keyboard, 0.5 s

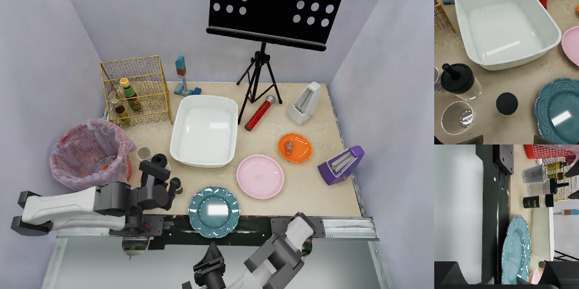R -15 909 94, -40 39 83, 1 -90 43, 30. L -187 814 261, 33 71 63, 90 -3 -43, 69. Camera 954, 0 87 49, 100 0 0

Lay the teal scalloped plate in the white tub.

R> d1 f11 w31 L> d7 f11 w14 x1
